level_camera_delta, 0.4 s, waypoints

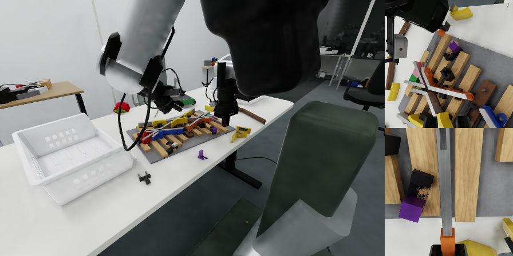R 155 384 744, 2 100 -2, 81 0 58, 12. L -58 294 735, 72 65 25, -27 59 -76, 19. Camera 447, 0 48 88, 100 0 0

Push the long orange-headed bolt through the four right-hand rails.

R497507501500500500488 L504502508492486492501
